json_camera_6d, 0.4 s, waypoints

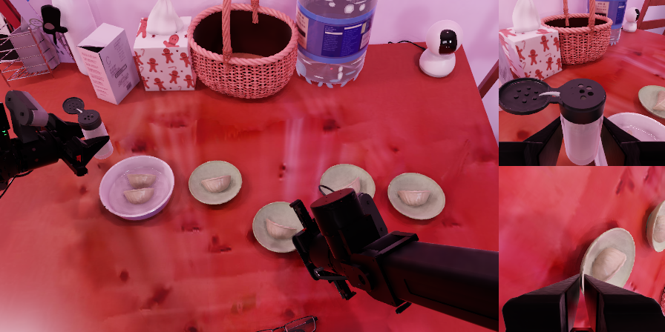R 85 135 753, -33 9 94, -48 -87 -9, 5. L -274 -57 812, 69 -30 66, 69 55 -47, 37. Camera 708, -3 -61 -79
{"right": {"position": [0.085, 0.135, 0.753], "rotation": [-0.813, 0.480, -0.328, -0.480, -0.873, -0.087], "gripper": 0.005}, "left": {"position": [-0.274, -0.057, 0.812], "rotation": [0.226, -0.781, -0.583, 0.690, 0.550, -0.470], "gripper": 0.037}}

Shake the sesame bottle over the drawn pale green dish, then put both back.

{"right": {"position": [0.085, 0.135, 0.753], "rotation": [-0.813, 0.482, -0.327, -0.484, -0.871, -0.083], "gripper": 0.000}, "left": {"position": [-0.153, -0.023, 0.771], "rotation": [0.206, -0.781, -0.590, 0.742, 0.518, -0.425], "gripper": 0.000}}
